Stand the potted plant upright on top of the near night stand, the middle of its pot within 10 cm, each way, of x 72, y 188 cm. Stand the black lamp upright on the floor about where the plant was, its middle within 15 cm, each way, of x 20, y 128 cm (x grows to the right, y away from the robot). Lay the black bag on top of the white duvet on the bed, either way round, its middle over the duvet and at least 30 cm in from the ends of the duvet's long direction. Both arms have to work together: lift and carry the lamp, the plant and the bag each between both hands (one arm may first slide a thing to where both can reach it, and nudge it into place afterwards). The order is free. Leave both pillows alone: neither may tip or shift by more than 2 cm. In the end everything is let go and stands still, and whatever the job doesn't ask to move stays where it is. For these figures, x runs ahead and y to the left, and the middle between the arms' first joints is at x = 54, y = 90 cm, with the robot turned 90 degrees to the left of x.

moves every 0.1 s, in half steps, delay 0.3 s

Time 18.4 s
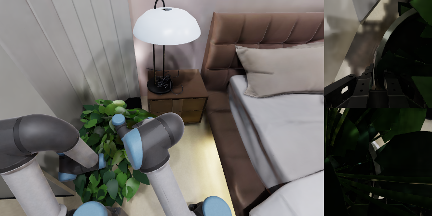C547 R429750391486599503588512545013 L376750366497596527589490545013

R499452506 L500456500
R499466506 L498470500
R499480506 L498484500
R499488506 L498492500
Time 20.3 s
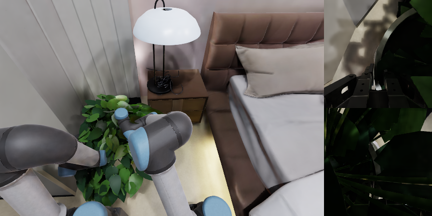C547 R436741394486599503589512545013 L383741369497596527589490544013

R542496520 L540500519
R544498520500502500490 L542500520498502500490
R546498522 L544500520
R546498522 L544500520
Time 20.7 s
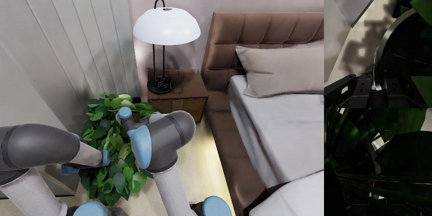C547 R441741396486599503589511544013 L388741371498596527590490543013

R546496522500504500490 L544498522
R546496524 L544498522500502500490
R540496521 L538498519
R540496521 L538498519
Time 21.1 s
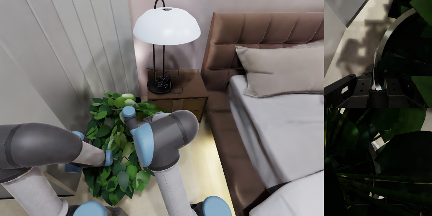C547 R446741398486599503589511544013 L392741373498596527590490543013

R540496521 L538498521500502502490
R544496522 L540498523
R546496522502504500490 L542498522500504502490
R546496524 L544498524
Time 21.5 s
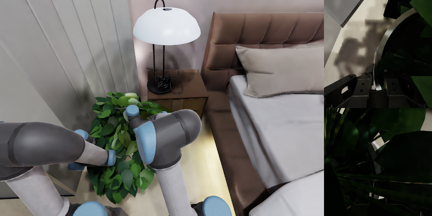C547 R451740400486599503590511543013 L398741376498596527590490542013

R548498524 L544500524
R548498524 L544500524
R544498522 L540500521
R544498520 L540502521
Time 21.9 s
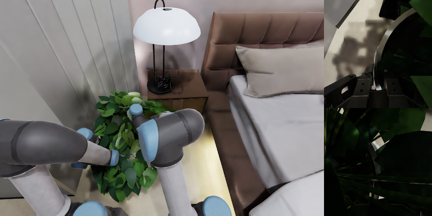C547 R457740402486599503590511542013 L403741379498596527591490541013

R544498520500504500490 L542502520498502500490
R546498520 L542502520
R546498522 L544502522
R548498522 L544502522
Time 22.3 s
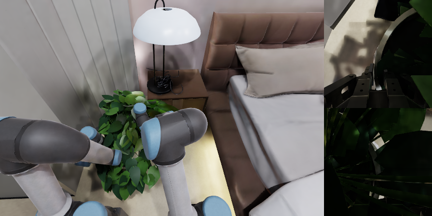C547 R461740404486599504590511541013 L407740381498596528591490540013

R548498522 L544502522498502500490
R548498522 L546502522
R544498520500504500490 L542502518
R544498518 L542504518500502500490
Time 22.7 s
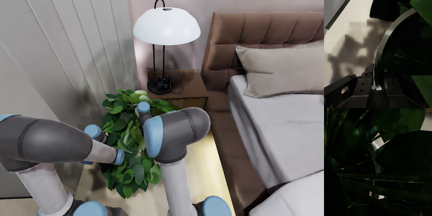C547 R467740406486599504591511540013 L412740384499596527591490540013

R546498518 L542504520
R546498518 L542504520500504500490
R548498520 L544504522
R548498520500504500490 L544502522
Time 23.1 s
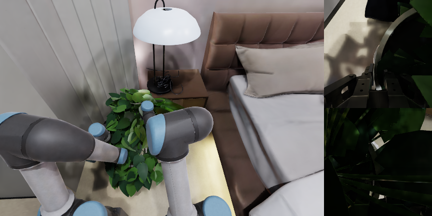C547 R472740408486599504591511540013 L417740386499596527591490539013

R548498520 L546502522
R550498520 L546502522498502502490
R546500518 L542504518
R546500518500504500490 L542504518498504502490
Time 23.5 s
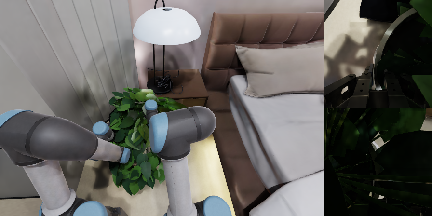C547 R477740410486599504591511539013 L422740389500596528592489538013

R546500516 L542504520
R548500516 L542504520
R548498518502504500490 L544504520498504500490
R550498518 L544502522
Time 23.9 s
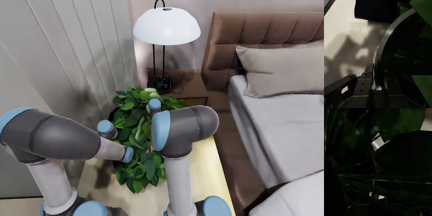C547 R483740412486599504592511538013 L428740391500596528592490537013

R550498518502506500490 L544502522
R550498518 L546502522498504500490
R546498518 L542504520
R546498516 L542504518
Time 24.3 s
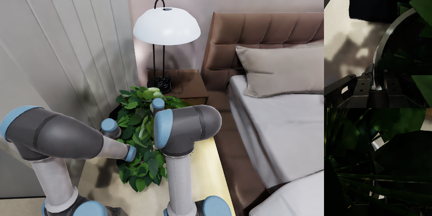C547 R489739414486599504592511536013 L433740394500596527593490535013

R546498516500506500490 L542504518500504502490
R548498516 L542504520500504502490
R548498516500506500490 L544504520500506502490
R550500516500506500490 L544504522498506502490
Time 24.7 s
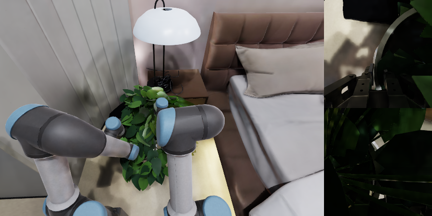C547 R494739416486599505593511535013 L438739396501596527593489534013

R550500516500506500490 L546504522498506500490
R551500514500506500490 L546504520
R547500514 L542504518
R547498512500506500490 L542504518498506500490
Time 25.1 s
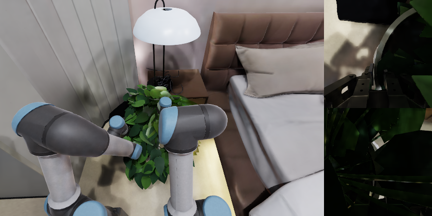C547 R500739417486599505594511533013 L444739399501596528594490532013

R547498512500506500490 L542504518498506502490
R549498510500508500490 L544504520498506502490
R551500510500508500490 L546504520498508502490
R551500510500508500490 L546504520500508502490
